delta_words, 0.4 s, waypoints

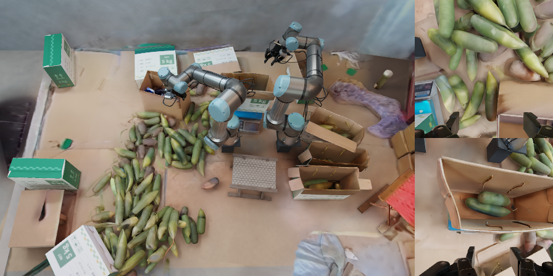R 425 1570 1383, -40 91 -11, -92 -39 7, 50. L -202 1675 1156, 18 98 8, -95 16 28, 84. Camera 2039, 0 89 45, 100 0 0

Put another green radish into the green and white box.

R right 0 close 1 L left 42 down 96 near 178 tipnear 1 ccw 25 tipright 4 open 1
